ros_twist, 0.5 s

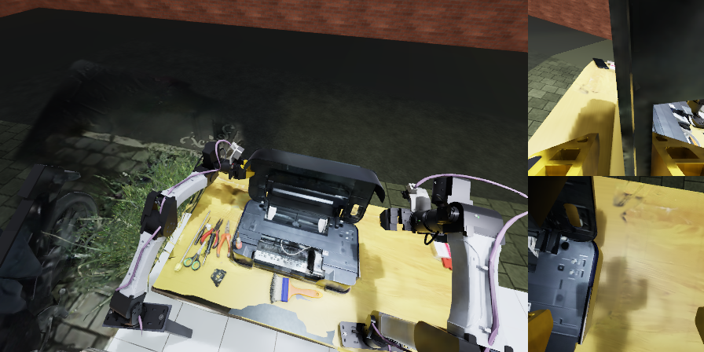R 270 -443 322, 47 -1 -88, 1 -100 2, 94. L 505 49 245, -15 -99 0, -94 14 31, 29. Camera -86 -23 904, 65 3 -76, 7 -100 3

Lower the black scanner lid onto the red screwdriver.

right_twist: {linear: {x: 0.000, y: 0.000, z: 0.000}, angular: {x: 0.00, y: 0.00, z: 0.00}}
right_gripper: {position: 0.094}
left_twist: {linear: {x: -0.004, y: -0.007, z: 0.001}, angular: {x: 0.00, y: 0.00, z: 0.01}}
left_gripper: {position: 0.024}
